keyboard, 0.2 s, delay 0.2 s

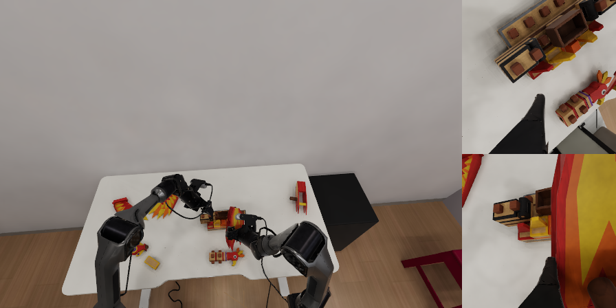R 12 939 347, -37 75 54, 92 38 10, 65. L -128 889 414, 42 90 -8, 81 -41 -41, 78. Camera 1073, -1 77 63, 100 1 0

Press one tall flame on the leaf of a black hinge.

R> a19 r3 s3 e2 j5 x41 L> d3 r9 s1 i2 e3 l4
